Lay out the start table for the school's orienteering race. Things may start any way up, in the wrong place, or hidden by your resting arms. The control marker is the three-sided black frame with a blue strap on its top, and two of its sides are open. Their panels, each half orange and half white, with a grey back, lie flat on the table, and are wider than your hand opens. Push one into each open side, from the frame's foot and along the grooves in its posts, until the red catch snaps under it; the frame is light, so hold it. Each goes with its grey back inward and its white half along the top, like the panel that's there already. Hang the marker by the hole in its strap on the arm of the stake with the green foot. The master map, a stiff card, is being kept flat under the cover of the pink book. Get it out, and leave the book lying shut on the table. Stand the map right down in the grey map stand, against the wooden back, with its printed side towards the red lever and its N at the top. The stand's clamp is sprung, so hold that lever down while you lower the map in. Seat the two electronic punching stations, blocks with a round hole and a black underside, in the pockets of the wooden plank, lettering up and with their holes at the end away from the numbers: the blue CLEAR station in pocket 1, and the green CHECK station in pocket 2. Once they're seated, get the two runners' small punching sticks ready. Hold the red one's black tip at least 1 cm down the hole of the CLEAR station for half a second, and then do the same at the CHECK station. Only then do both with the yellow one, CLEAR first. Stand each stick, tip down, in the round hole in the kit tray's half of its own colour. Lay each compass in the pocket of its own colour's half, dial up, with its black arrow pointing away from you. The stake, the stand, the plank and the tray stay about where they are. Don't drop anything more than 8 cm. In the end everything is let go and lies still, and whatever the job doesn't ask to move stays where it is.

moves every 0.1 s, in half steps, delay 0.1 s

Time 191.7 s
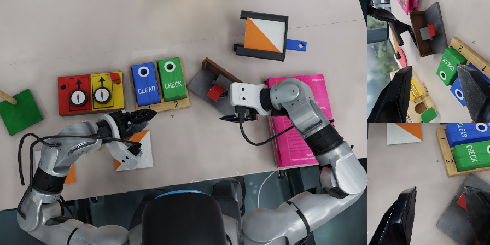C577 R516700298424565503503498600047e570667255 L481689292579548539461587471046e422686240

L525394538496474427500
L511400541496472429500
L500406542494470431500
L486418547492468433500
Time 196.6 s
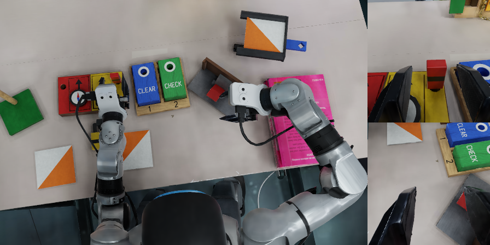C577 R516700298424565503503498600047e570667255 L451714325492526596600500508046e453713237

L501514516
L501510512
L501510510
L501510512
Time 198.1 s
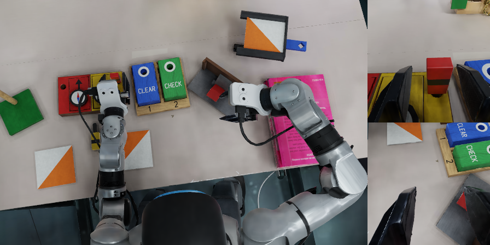C577 R516700298424565503503498600047e570667255 L450718329492526596600500508033e453712239

L502498500500500500477
L502500500500500500488
L502500500500500500488
L502500500500500500488
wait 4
L500480500
L500460498
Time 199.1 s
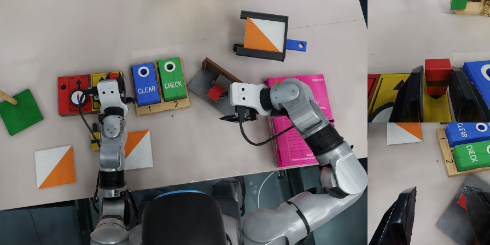C577 R516700298424565503503498600047e570667255 L451718329492526596600500508022e453712240

L500436498
L496424498
L496422498
L494428495
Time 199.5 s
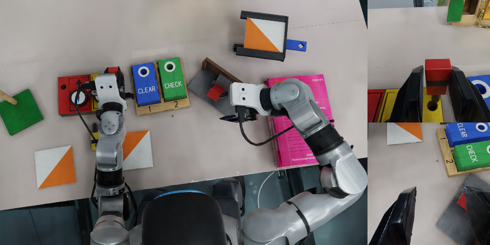C577 R516700298424565503503498600047e570667255 L451705329493525597600500507022e453710243

L494456495
L492484495
L492500497
L494498499
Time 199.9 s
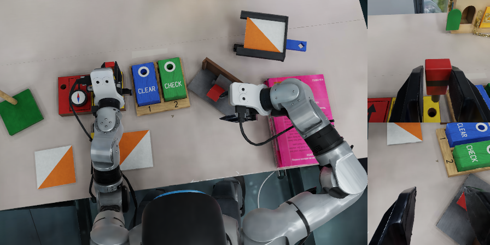C577 R516700298424565503503498600047e570667255 L452700329493526596600500507022e452708246

L494498499
L494498499
L494498499
L494498499
L494498499
L494498499
L494498499
L496498500
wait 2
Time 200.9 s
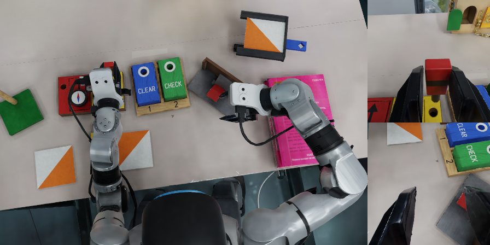C577 R516700298424565503503498600047e570667255 L451700329493526596600500508022e452708246

hold
L510500505500508500490e494498501
L540506520502526502490e486492505
L576516531502548502490e477486510
L599526535502562500490e473480514
L594536524498564498490e471478514
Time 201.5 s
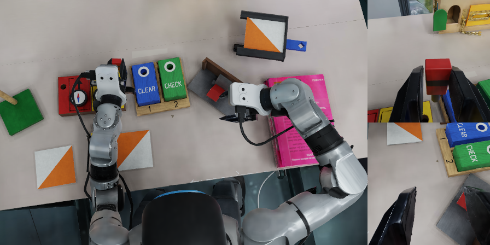C577 R516700298424565503503498600047e570667255 L460702333514525596599501486022e449706247

L573538512498554498490e473480512
L546528504498538498490e481486508
L524512502500518498490e492492505
L508500503500506498490
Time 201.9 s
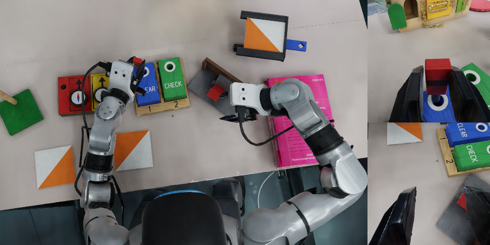C577 R516700298424565503503498600047e570667255 L470708334537526589592500461022e445704249

L502496502
L498494502
L498494502
L498494502
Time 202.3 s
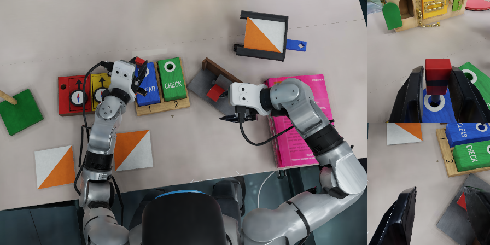C577 R516700298424565503503498600047e570667255 L470708334538526589592500461022e445703249

L498494502
L498494502
L498494502
L498496502
L498496502
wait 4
L500506500
L502512500500500502490
L502516500
L502522498
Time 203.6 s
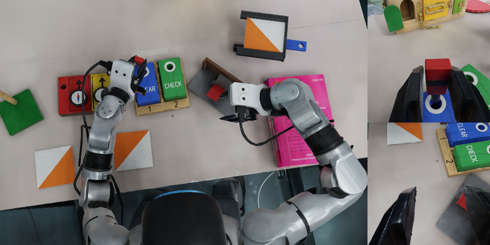C577 R516700298424565503503498600047e570667255 L470707334538525589592500461022e445703249

L502524498
L504524498
L504522498
L504522496
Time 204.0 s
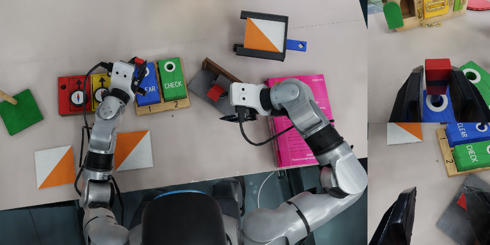C577 R516700298424565503503498600047e570667255 L470710334538525589592501461022e445704249

L504524496
L504524496
L504524498
L504522498
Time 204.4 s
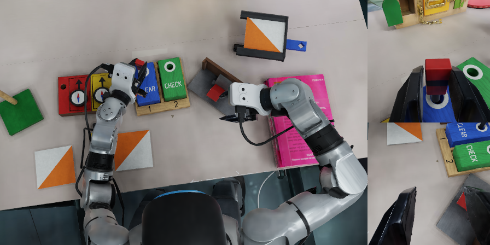C577 R516700298424565503503498600047e570667255 L470712334538525589592501461022e445704248

L504522496
L504520496
L504516496
L504514496
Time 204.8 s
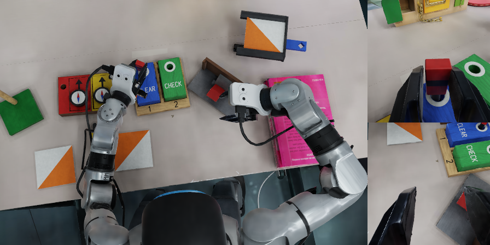C577 R516700298424565503503498600047e570667255 L470714334538525589592501461022e446705248

L504512496
L504512496
L504510496
L506510497
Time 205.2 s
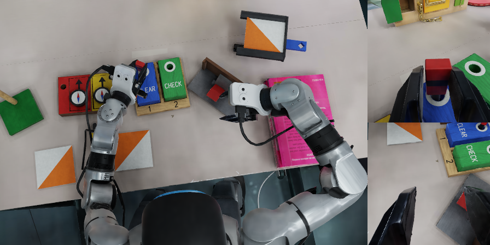C577 R516700298424565503503498600047e570667255 L470714334538525589592500461022e446705248

L504508498
L502506498
L502506498
L504504498
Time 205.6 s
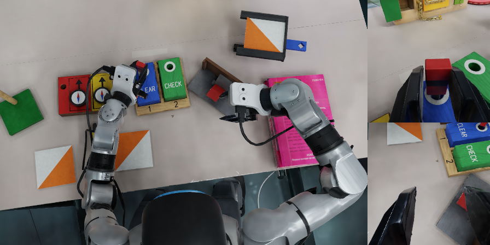C577 R516700298424565503503498600047e570667255 L470715334538526589592500461022e446705248

L504504498
L504504498
L504504498
L504504498
L502504498
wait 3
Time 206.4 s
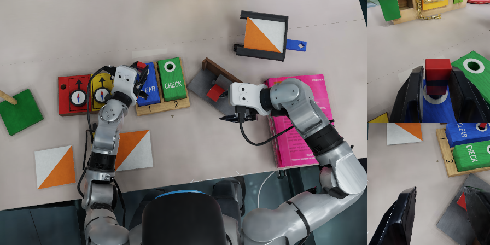C577 R516700298424565503503498600047e570667255 L470715334538526589592500461022e446705248

hold
L500474500
L500450500
L518436504500508500490
L534432507502514498490
L551456508500522500490
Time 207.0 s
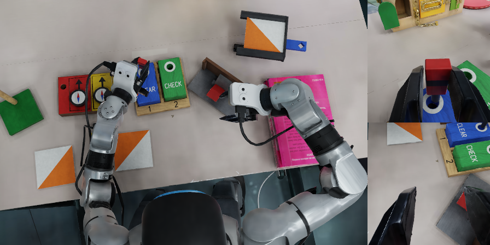C577 R516700298424565503503498600047e570667255 L473706335541525587590501457022e446702251

L555482509498524500490
L545500508496520500490
L542502508498516500490
L536498507500514500490
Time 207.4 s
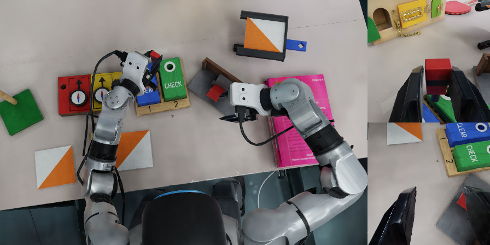C577 R516700298424565503503498600047e570667255 L483704336553526581583500445022e448699255

L534498507502514500490
L524498506502510500490
L516496505502506500490
L510500505500504500490
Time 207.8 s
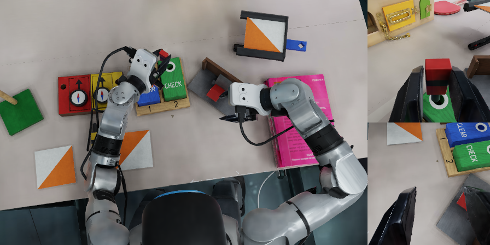C577 R516700298424565503503498600047e570667255 L487705337557526578580500441022e449698257

L510504505
L510506503502504500490
L510506503
L510504505502504500490
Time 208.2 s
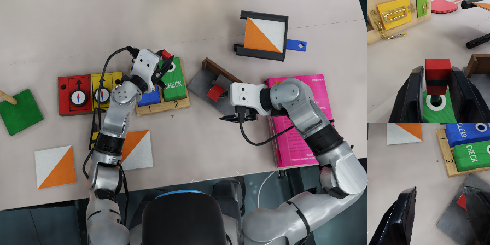C577 R516700298424565503503498600047e570667255 L488707337559526577579501439022e450698257

L506502503
L502498502
L502492502
L502492502
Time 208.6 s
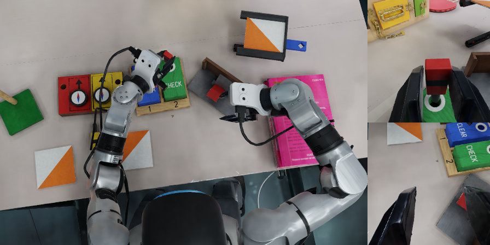C577 R516700298424565503503498600047e570667255 L489708337559527576579500438022e451698258

L502494502
L502494502
L502492502
L502494502
L502494502
L502494502
L500494502
L502492502
L502494502
L502494502
L500494502
L500492502
L502492502
L502492502
L500494502
L500494502
L500494502
L500494502
L500494502
L500494502
L500496502
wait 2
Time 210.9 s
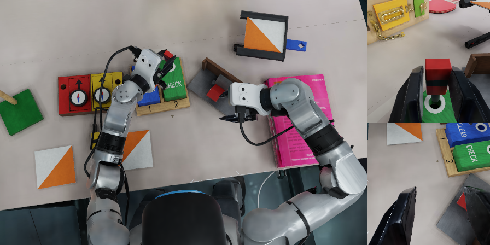C577 R516700298424565503503498600047e570667255 L489707337560526576579501438022e451698258

L500504500
L500510498
L500512498
L500518498
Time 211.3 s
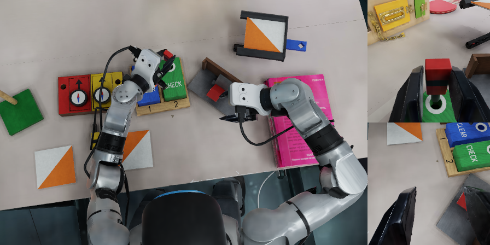C577 R516700298424565503503498600047e570667255 L489708337559526576579501438022e451698258

L500520498
L500520498
L502522496
L502522498
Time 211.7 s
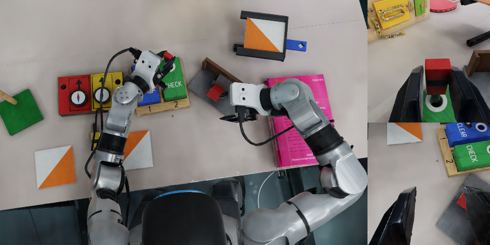C577 R516700298424565503503498600047e570667255 L489710337559526576579501438022e451698257

L502520498
L500520498
L500518496
L500520496
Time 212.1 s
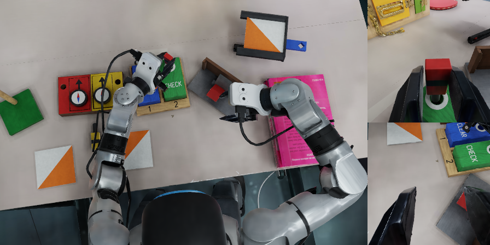C577 R516700298424565503503498600047e570667255 L489712337559526576579501438022e452699257

L502520496
L502518498
L502514498
L500510498
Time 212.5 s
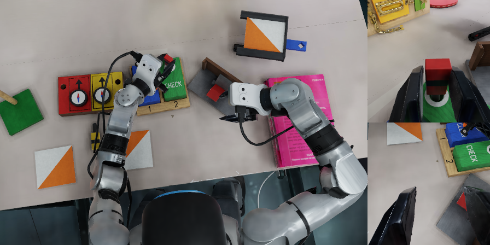C577 R516700298424565503503498600047e570667255 L488714337559526576579501439022e452699257

L502506496
L502504496
L502504496
L502504496
L502504496
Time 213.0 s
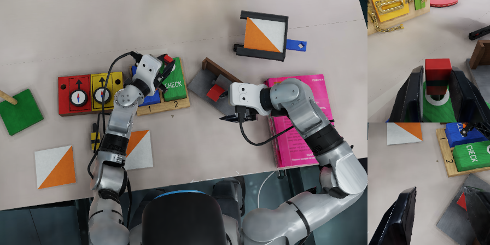C577 R516700298424565503503498600047e570667255 L489714337559526576579501438022e452699257

L502506498
L502506498
L500508498
L502504498
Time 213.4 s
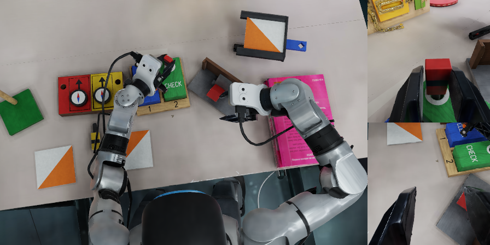C577 R516700298424565503503498600047e570667255 L488715337559526576579501438022e452699257

L502504496
L502504496
L502502498
L502504498
L502504498
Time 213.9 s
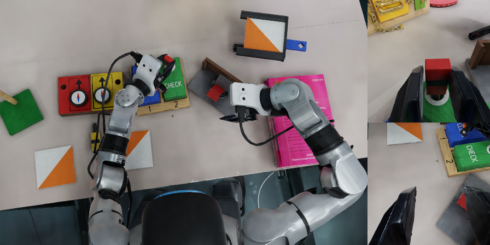C577 R516700298424565503503498600047e570667255 L489715337560526576579501438022e452699257

L502504498
L502504498
L502504498
L502504498
L500504498
L500504498
hold
hold
L500504498
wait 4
L500474500
L500448498
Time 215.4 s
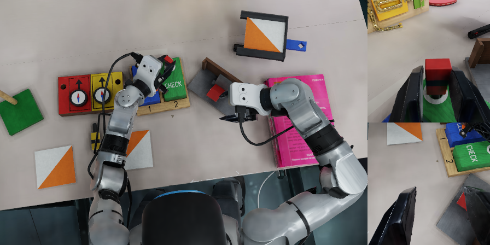C577 R516700298424565503503498600047e570667255 L489715337560526576578501438022e451699257

L476434496500494500490
L452430494502486498490
L430452492502478498490
L421480489500476496490
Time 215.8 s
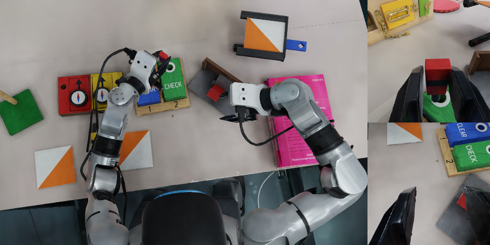C577 R516700298424565503503498600047e570667255 L483705336555527579582502443022e447699255

L418492491500476496490
L416490491502474498490
L414492491502474498490
L414494491502474498490
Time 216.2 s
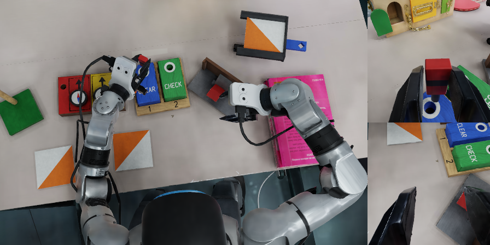C577 R516700298424565503503498600047e570667255 L469705333543527586589501455022e442701250

L412494490502474498490
L411492490502474498490
L412494490502474498490
L412496490502474498490
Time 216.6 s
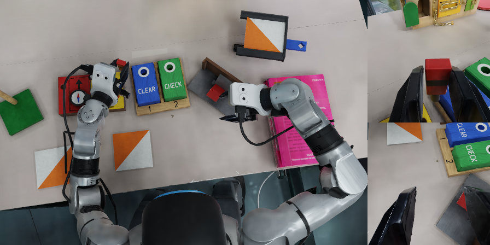C577 R516700298424565503503498600047e570667255 L455706331530527592595501468022e439702245

L411496488502474498490
L411494488502474500490
L409494488502474500490
L407496488502472500490
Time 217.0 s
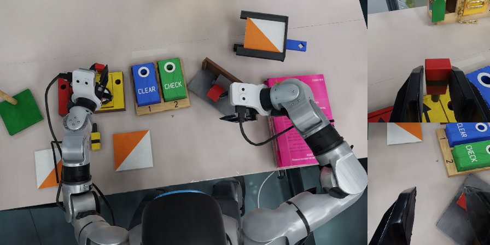C577 R516700298424565503503498600047e570667255 L442706329517527595598501482022e436703242

L411498488502474498490
L411498488502474498490
L413498488502474500490
L425498489502478500490
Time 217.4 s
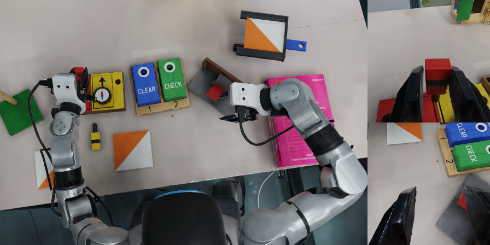C577 R516700298424565503503498600047e570667255 L429706328504526596600500496022e434703240

L435500488500482500490
L441498489500484500490
L447500489500484502490
L453498492502486502490
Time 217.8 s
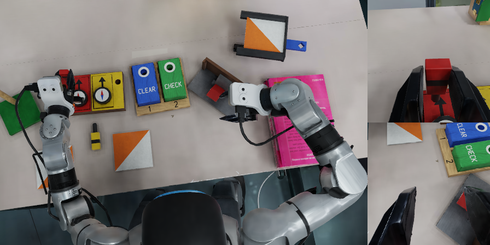C577 R516700298424565503503498600047e570667255 L421707326496526596600499504022e433702239

L462498493502490502490
L468502493500492502490
L472508494500492502490
L472510494500492502490
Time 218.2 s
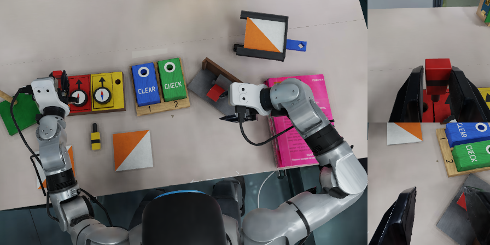C577 R516700298424565503503498600047e570667255 L417708326493526596600499508022e433702239

L474512496502494502490
L478514496
L482510496
L486504495
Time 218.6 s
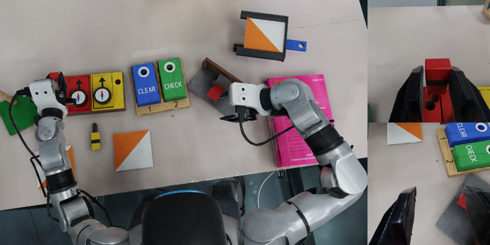C577 R516700298424565503503498600047e570667255 L415709326491526596600500510022e433702238

L488500495
L490500495
L490498497
L490498497
L490498497
L490498497
L490498497
L490498497
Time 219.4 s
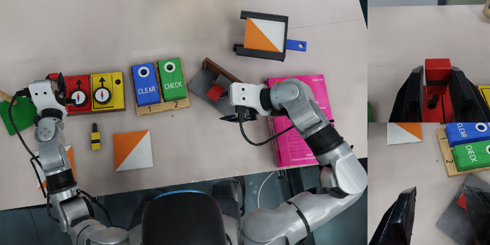C577 R516700298424565503503498600047e570667255 L415710326491525596600500510022e433702238

L492500497
L494500497
L494500497
L496500498
L496498498
L496498500
L496498500
L496498500
L496498500
L496498500
hold
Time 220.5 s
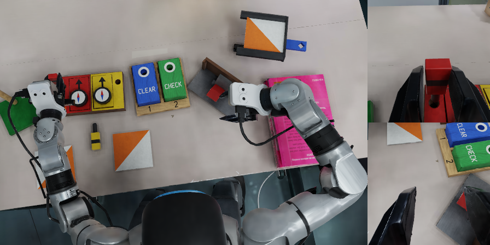C577 R516700298424565503503498600047e570667255 L414710325490526596599500511022e433702238

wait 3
L502504498
L502510498
L502514498
L504522498
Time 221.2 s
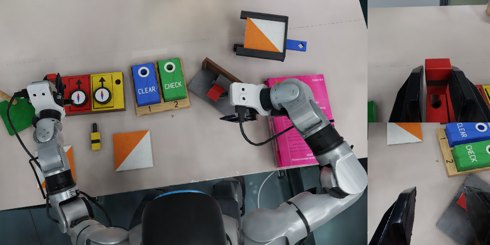C577 R516700298424565503503498600047e570667255 L413710325489525596599501511022e433703238

L506524499
L506524501
L506524501
L506524501
